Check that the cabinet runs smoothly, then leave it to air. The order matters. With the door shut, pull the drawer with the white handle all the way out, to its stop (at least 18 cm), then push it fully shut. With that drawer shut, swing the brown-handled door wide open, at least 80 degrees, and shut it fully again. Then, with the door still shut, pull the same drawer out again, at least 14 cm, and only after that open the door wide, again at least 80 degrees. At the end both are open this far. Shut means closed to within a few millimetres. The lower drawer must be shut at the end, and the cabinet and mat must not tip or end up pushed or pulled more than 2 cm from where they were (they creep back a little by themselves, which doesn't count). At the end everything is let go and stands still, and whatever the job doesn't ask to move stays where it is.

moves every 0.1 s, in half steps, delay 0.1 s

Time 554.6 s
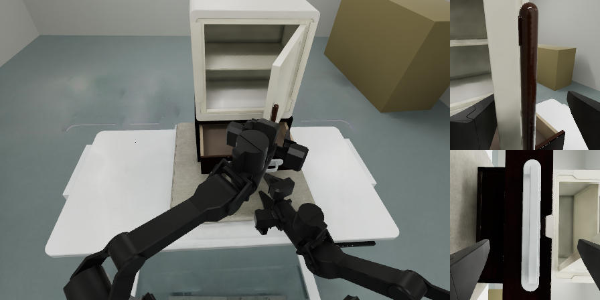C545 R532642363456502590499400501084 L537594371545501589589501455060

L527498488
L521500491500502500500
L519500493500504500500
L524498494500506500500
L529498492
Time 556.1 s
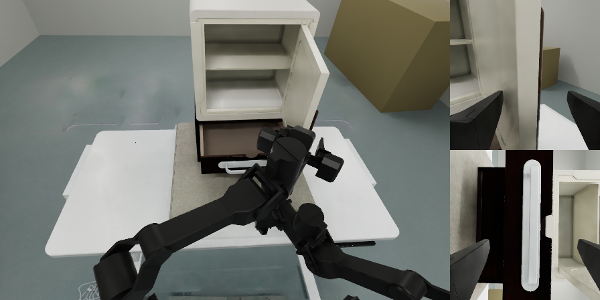C545 R532642363456502590499400501084 L556594365555501584584501445060

L530498494500506500500
L528498494
L520498495500504500500
L508498495500504500514
L501500490500504500514
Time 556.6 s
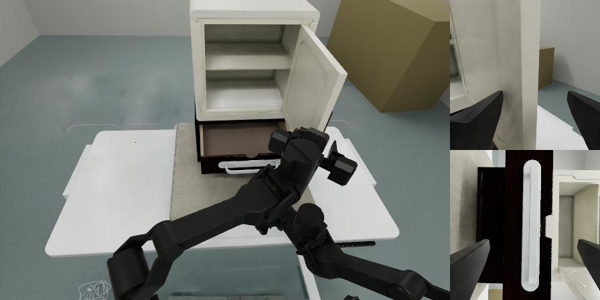C545 R532642363456502590499400501084 L563594363558501582582501442065

L497500480500504498516
L498500474500504500510
L498498470500506500506
L496498474
L496500474500504498500
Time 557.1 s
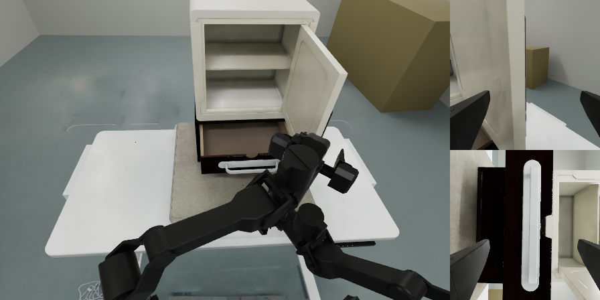C545 R532642363456502590499400501084 L562594357561501579579501439085

L496500478500504500500
L497500480
L499498482500504500500
L499498482
L499500484500504500500
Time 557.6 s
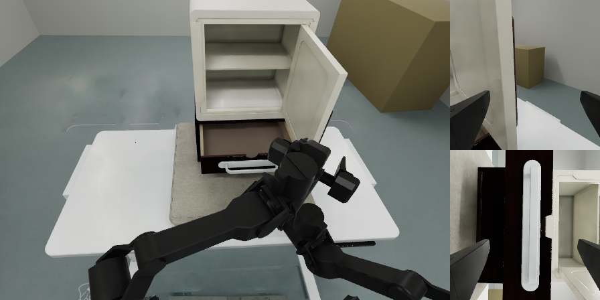C545 R532642363456502590499400501084 L562594352563501577577501437085

L499500486
L497500488500504500500
L499498488
L499498490
L499500490500502500500
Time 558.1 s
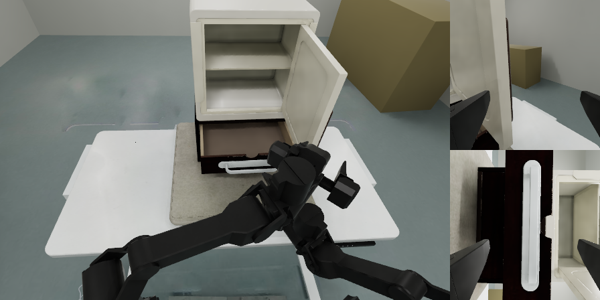C545 R532642363456502590499400501084 L561594349565501576576501435085

L499500490
L501500490500502500500
L501500492500504500500
L499502492
L497500490
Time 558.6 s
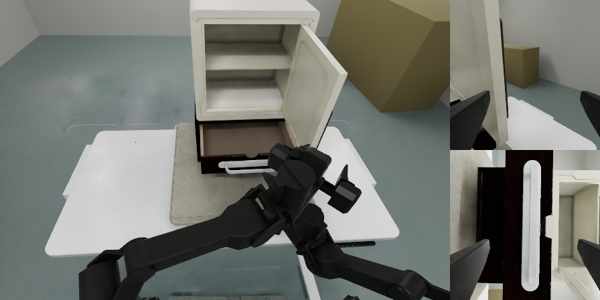C545 R532642363456502590499400501084 L561594347567501575575501433085

L499500490
L499498492500502498500
L499500492
L500500494
hold
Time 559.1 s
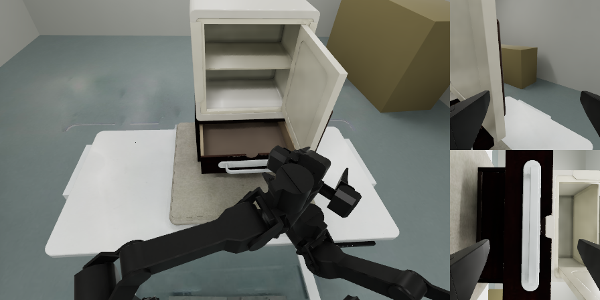C545 R532642363456502590499400501084 L561594344568501574574501432085

hold
hold
hold
hold
hold
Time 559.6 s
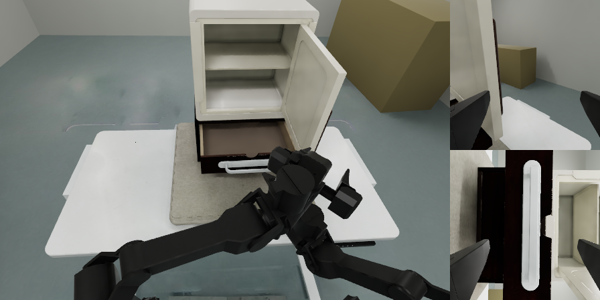C545 R532642363456502590499400501084 L561594344568501573573501432085

hold
hold
hold
hold
hold
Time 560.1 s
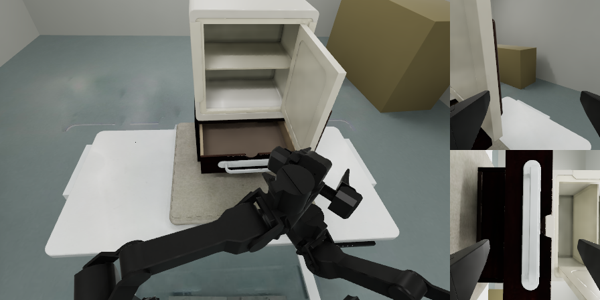C545 R532642363456502590499400501084 L561594344568501573573501432085

hold
hold
hold
hold
hold
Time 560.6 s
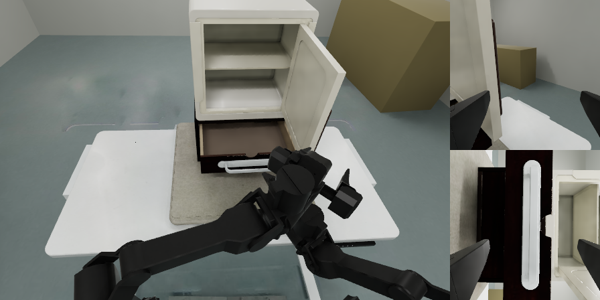C545 R532642363456502590499400501084 L561594344568501573573501432085

done
